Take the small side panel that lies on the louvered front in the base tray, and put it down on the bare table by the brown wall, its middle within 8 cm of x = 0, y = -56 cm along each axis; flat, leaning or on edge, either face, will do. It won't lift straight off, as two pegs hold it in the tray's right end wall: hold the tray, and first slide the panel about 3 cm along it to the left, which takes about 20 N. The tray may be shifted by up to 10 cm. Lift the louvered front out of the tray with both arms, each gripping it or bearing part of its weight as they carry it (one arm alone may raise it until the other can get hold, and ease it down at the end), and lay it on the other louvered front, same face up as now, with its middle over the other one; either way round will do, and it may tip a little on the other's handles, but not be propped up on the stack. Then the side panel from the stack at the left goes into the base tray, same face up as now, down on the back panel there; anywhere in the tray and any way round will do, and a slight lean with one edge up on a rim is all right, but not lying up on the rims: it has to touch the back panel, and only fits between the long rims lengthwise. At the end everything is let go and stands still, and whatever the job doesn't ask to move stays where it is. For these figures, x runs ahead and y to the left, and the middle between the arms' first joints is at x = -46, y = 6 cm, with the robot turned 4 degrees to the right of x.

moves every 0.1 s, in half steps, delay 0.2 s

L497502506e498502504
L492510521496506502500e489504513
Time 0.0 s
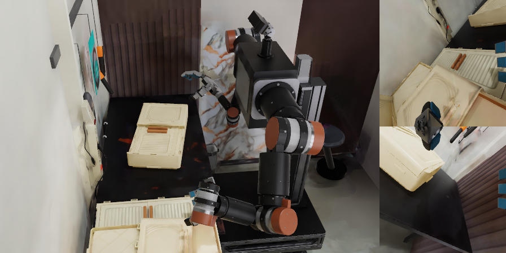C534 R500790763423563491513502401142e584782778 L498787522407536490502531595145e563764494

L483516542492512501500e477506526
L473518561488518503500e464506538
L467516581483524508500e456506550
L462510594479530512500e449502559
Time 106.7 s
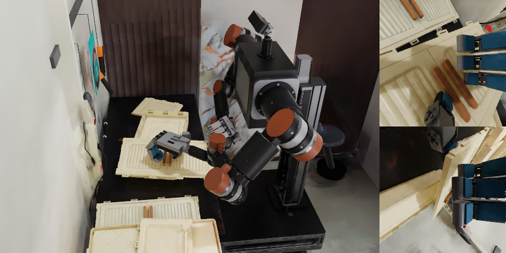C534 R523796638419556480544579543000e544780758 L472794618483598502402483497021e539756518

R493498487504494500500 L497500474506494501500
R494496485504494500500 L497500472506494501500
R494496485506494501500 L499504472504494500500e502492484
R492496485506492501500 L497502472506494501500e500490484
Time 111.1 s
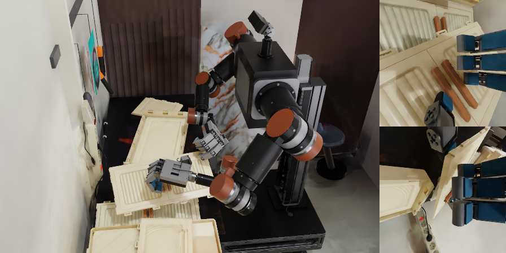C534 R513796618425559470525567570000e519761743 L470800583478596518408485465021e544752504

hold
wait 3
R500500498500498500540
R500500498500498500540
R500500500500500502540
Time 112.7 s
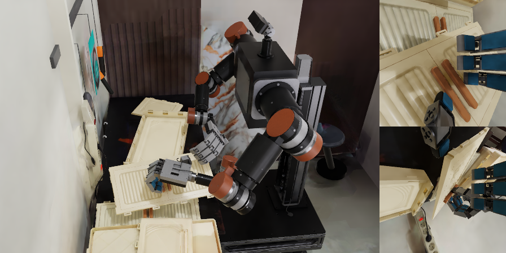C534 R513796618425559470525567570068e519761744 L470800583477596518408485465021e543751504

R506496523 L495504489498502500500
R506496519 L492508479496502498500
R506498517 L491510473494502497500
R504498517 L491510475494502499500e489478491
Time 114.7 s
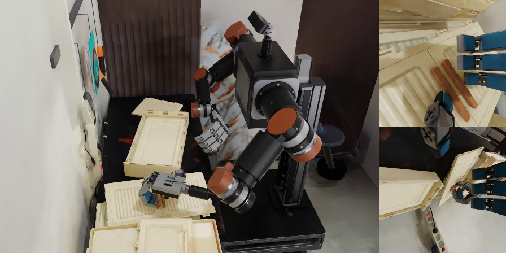C534 R519793636425559470525567570068e518764763 L464812568479598497406479473021e542745500

R503498510 L498510498496500500500
R503498508 L500508498
R503500506 L500508498496500500500
R503500506 L500508496
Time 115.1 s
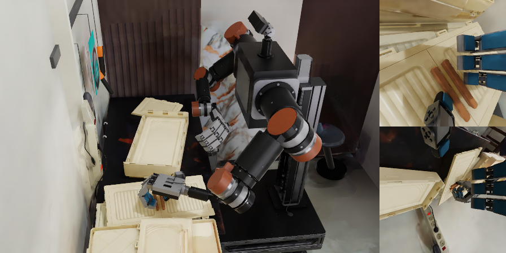C534 R520792638425559470525567570068e518764765 L464814567479598494406479474021e542746501

R501498506 L500508498496500500500
R501498506 L498508498
R501500506 L500506498498500500500
R501500506 L500506498496500502500
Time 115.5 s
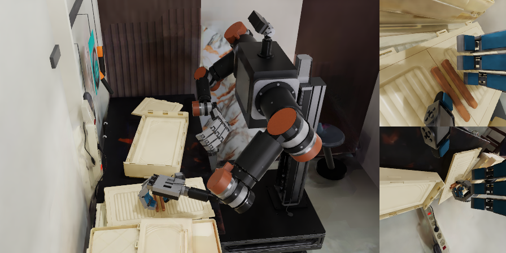C534 R520792639425559470525567570068e518764766 L464815567479597491406478475021e542747501

R502500504 L500506498
R502500504 L500506498
R502498504 L500504498498498500500
R502498504 L500504500
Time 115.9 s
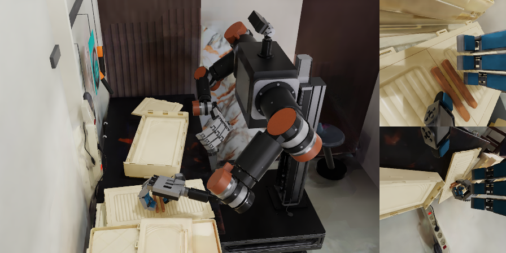C534 R520792640425559470525567570068e518764767 L464816566479597489406477475021e542747502

R502500504 L500504500498500500500
R502500504 L500506498
R502500504 L500506498498500500500
R502500504 L500506498
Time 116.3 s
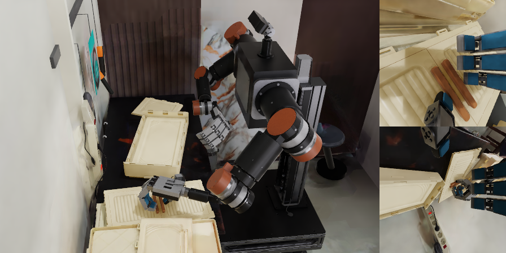C534 R521792641425559470525567570068e518764768 L463817566479597488406476475021e542748502

R502498504 L500504498496500500500
R502498504 L500504500
hold
hold
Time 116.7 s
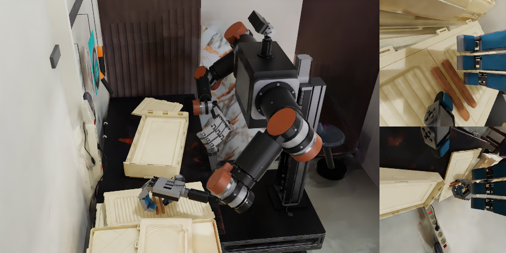C534 R521791642425559470525567570068e518764769 L463818566479597486406476475021e542748503

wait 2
L500502500
L500504500
L500504500
L500504500
L500504500
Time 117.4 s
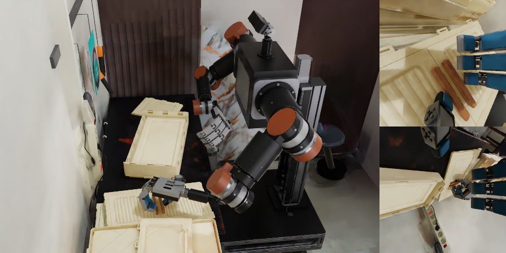C534 R521791642425559470525567570068e518764769 L463819566479597486406476475021e542748503

L500504500
L500504500
L500504500
L500504500
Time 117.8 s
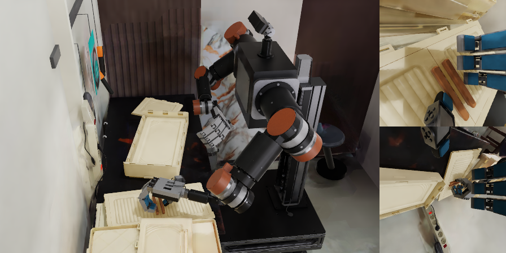C534 R521791642425559470525567570068e518764769 L463819566479597486406476475021e542749503

L500504500
L500500500
hold
L500498500
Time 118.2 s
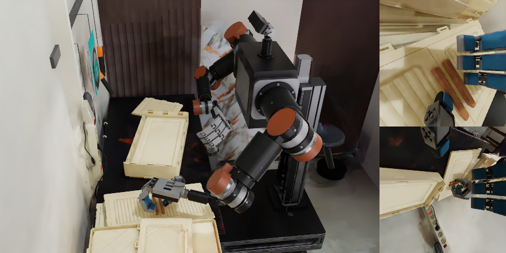C534 R521791642425559470525567570068e518764769 L463820566479597486406476475021e542749504

hold
hold
hold
L500500500500500500540
